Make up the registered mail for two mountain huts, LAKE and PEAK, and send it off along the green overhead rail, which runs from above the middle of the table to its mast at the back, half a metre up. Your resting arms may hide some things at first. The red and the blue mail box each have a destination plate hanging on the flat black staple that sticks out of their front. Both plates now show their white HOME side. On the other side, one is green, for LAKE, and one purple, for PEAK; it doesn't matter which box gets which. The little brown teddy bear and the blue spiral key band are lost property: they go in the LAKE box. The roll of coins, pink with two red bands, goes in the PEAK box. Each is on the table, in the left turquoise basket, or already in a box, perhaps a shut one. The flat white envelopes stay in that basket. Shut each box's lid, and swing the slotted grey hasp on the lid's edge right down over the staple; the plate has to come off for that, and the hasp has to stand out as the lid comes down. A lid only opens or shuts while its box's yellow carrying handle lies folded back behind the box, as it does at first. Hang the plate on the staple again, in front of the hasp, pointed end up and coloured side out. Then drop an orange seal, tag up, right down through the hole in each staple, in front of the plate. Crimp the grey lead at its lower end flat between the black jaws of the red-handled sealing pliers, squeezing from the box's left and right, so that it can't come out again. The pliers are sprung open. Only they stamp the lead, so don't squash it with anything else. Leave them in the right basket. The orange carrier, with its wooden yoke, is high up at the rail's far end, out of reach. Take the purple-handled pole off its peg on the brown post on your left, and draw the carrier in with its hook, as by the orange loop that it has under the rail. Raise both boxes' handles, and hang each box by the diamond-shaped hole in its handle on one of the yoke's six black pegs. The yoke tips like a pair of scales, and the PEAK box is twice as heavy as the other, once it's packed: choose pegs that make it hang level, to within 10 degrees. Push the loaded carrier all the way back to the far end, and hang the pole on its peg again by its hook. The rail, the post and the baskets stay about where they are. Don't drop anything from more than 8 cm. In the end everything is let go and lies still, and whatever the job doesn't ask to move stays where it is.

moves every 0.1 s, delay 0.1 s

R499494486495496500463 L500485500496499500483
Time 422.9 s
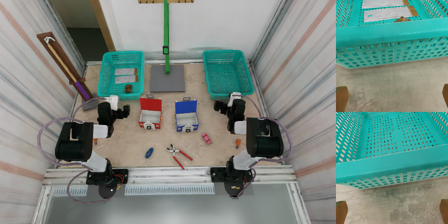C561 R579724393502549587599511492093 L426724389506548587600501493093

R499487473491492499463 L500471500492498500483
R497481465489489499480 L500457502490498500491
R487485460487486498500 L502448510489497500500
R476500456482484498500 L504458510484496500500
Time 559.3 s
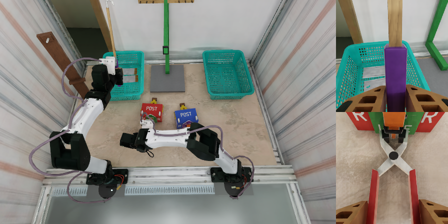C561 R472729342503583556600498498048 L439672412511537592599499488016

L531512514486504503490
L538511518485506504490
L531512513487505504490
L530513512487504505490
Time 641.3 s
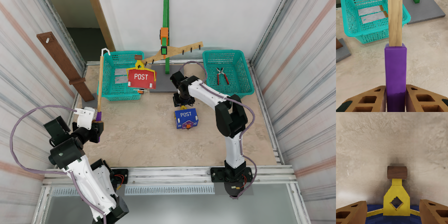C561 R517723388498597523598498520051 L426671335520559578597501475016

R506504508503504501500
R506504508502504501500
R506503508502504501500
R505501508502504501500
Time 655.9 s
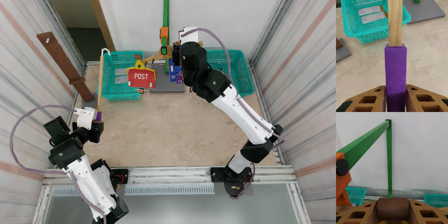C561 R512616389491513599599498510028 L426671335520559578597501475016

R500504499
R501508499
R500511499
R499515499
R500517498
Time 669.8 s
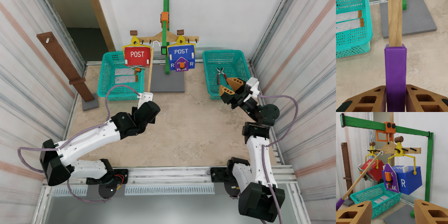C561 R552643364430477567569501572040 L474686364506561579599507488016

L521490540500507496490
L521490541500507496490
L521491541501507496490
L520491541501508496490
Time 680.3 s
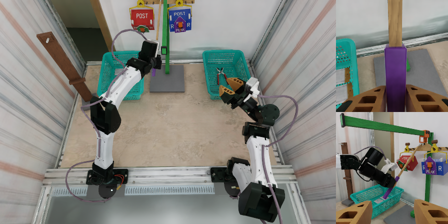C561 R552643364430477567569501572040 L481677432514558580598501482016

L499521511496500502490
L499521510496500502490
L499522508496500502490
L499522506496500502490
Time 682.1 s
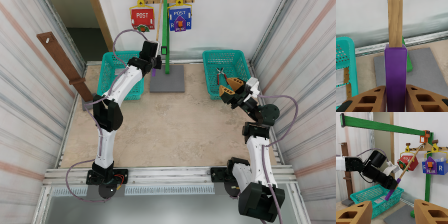C561 R552643364430477567569501572040 L481681435513560579598502482016

L499504498
L499505498
L499503499
L500500500
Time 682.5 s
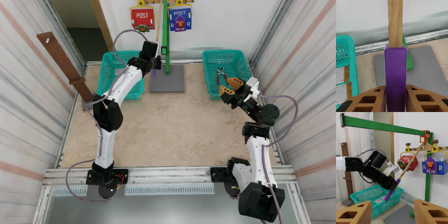C561 R552643364430477567569501572040 L481682435513561578598502482016

L500500500
hold
L500498500
L500498500
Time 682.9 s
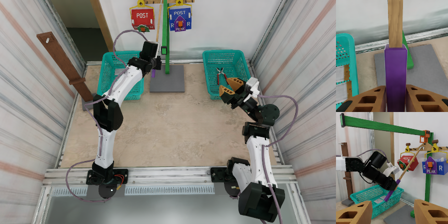C561 R552643364430477567569501572040 L481682435513562578598503482016

L500498500
L500498501
L500498500
L500498500
L500498500
L500498501
L500498500
L501498500
L499498489
L498499477
L497495463
L499470458507500497490
L502446462514499493490
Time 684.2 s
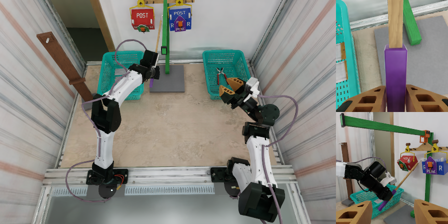C561 R552643364430477567569501572040 L475698422508573567598506481016

L506436464518499492490
L506442463517498492490
L503454461514497494490
L503462474512497495490
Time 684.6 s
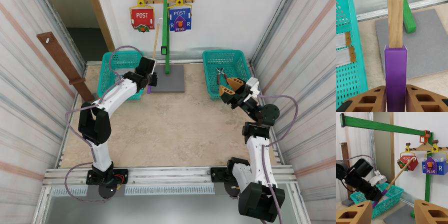C561 R552643364430477567569501572040 L475692410510570571598505481016

L497464475513496495490
L492465473514495494490
L487466465514495494490
L480461472517494491490
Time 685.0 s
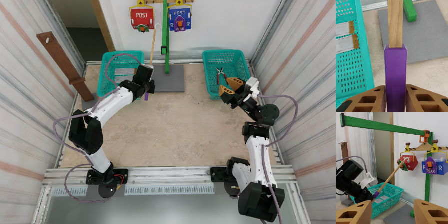C561 R552643364430477567569501572040 L470693397508569572599505484016

L473459483521492489490
L466463491522491489490
L474464499519492491490
L472464502520492491490
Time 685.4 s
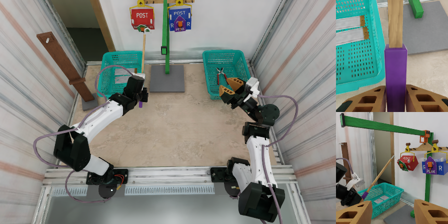C561 R552643364430477567569501572040 L460692391507563578599501490016

L470463501522492491490
L462466496523491491490
L473463499521494492490
L475460501522495493490
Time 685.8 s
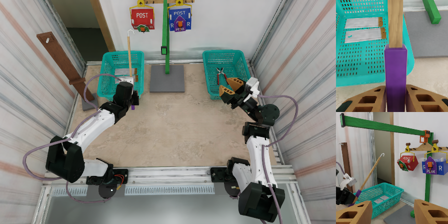C561 R552643364430477567569501572040 L448693388502555583600498500016

L474462500523496494490
L465467496523495495490
L476466498521497496490
L478462499522498497490
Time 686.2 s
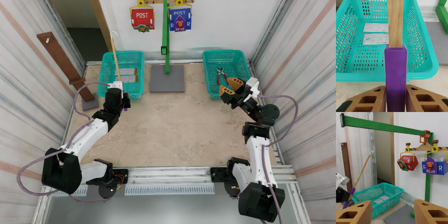C561 R552643364430477567569501572040 L436694386495548587600496508016

L476462498524498498490
L466465494525497499490
L476464497522498500490
L478461499523499501490
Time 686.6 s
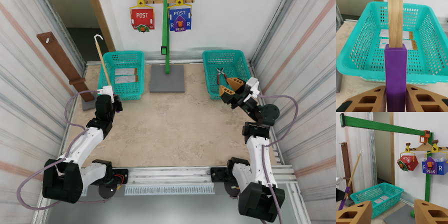C561 R552643364430477567569501572040 L425695383489540591599494514016

L477460498525499503490
L466464494526497504490
L477463496523499504490
L479459497524500505490
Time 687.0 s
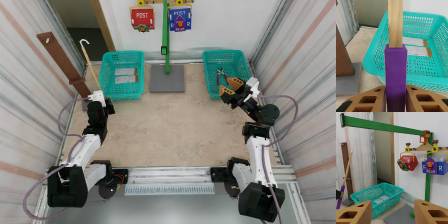C561 R552643364430477567569501572040 L413696380482530594598494520016

L477457497525500507490
L467460493526497508490
L478460495523499508490
L480459498523500510490
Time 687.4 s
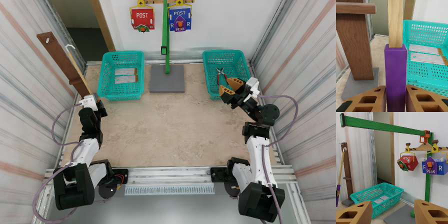C561 R552643364430477567569501572040 L401695377475519595596495527016

L477461500522501511490
L470467498521499512490
L483467499519501511490
L492462507518504510490
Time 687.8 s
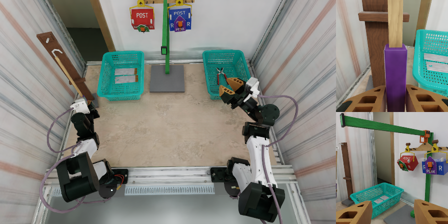C561 R552643364430477567569501572040 L391696376469512594595497531016

L495459513517505509490
L491462515514504508490
L494460514514503508490
L495455515515504509490
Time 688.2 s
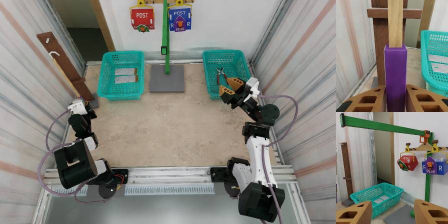C561 R552643364430477567569501572040 L388698378470511595595496531016

L496455514515503509490
L495459514513503508490
L496460513513503508490
L495461513512503508490
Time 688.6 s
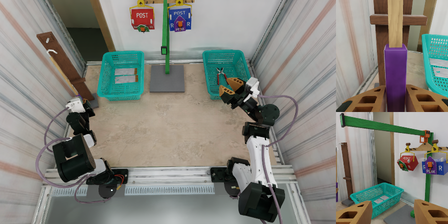C561 R552643364430477567569501572040 L386696380471509595595496530016

L495462513512502508490
L496462513512502508490
L498462511512502508490
L500462508512502508490
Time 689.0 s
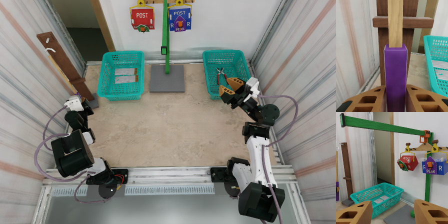C561 R552643364430477567569501572040 L384696382471508595595496530016

L501462507512502508490
L501462507511502508490
L501464507511502507490
L501464507511502507490
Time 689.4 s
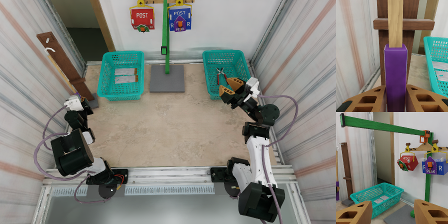C561 R552643364430477567569501572040 L384694383471505596596497529016

L501468505510502507490
L502477502507502505490
L502487500504501503490
L501493500
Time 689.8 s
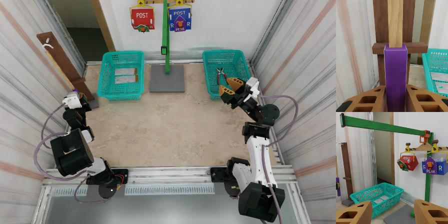C561 R552643364430477567569501572040 L384688384473498596596500527016

L501495499
L500496499
L500497499
hold
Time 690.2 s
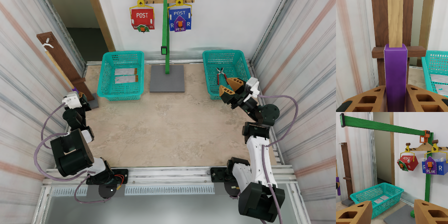C561 R552643364430477567569501572040 L384687384473496596596500527016

hold
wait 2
L499501504
L499501507500500499490
L498502510
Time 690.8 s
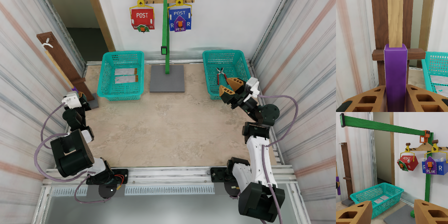C561 R552643364430477567569501572040 L384685385473494596596500527016

L498506512499500497490
L497511513498500497490
L498512513498500496490
L499512513498500497490
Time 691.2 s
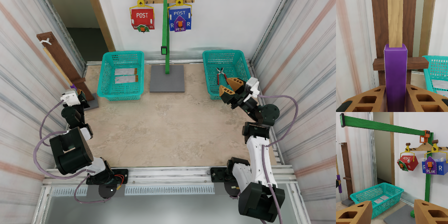C561 R552643364430477567569501572040 L382685388473495596596500527016

L499510513499500497490
L499510513499499497490
L498510513499499497490
L497511513499499497490
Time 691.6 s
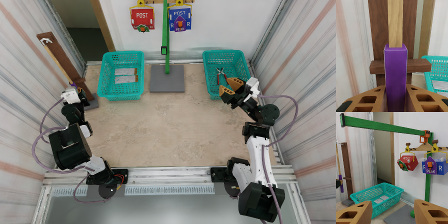C561 R552643364430477567569501572040 L382685391474494596597500526016

L496512513499499497490
L497513513498498497490
L497513512498498497490
L498512510499498497490
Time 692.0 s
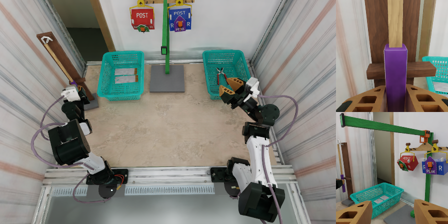C561 R552643364430477567569501572040 L381685394474494596597500526016

L498514509498498497490
L499517508498499497490
L499517506498499497490
L500518505499499497490
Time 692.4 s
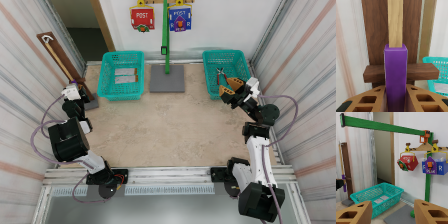C561 R552643364430477567569501572040 L381686395474494596597500526016

L500516504499499497490
L501514503499499497490
L501513502498499497490
L501513502498499497490
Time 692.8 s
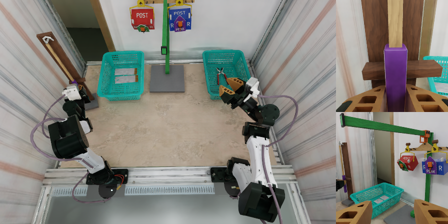C561 R552643364430477567569501572040 L381687396474494596597501526016

L501514502498499497490
L501514502498499497490
L501513502498499497490
L500509500498499497490
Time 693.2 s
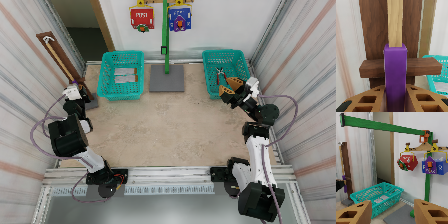C561 R552643364430477567569501572040 L381689397474495596596499526016

L500505499
L500504499
L499504499
L499504499
